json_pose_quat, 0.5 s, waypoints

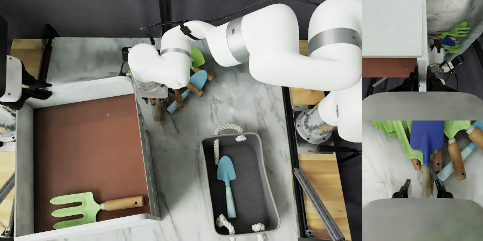R 74 23 100, 7 0 -100, -5 -100 -1, 40. L -40 244 395, 11 -63 -77, 98 18 0, 11. Camera -333 -72 1007, 34 0 -94, 1 -100 0
{"right": {"position": [0.074, 0.023, 0.100], "rotation": [0.003, -0.999, 0.025, -0.035], "gripper": 0.040}, "left": {"position": [-0.040, 0.244, 0.395], "rotation": [0.262, 0.603, 0.721, -0.219], "gripper": 0.011}}

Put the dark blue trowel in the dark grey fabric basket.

{"right": {"position": [0.069, 0.014, 0.048], "rotation": [-0.001, -0.999, 0.023, -0.035]}, "left": {"rotation": [0.261, 0.603, 0.721, -0.220], "gripper": 0.000}}
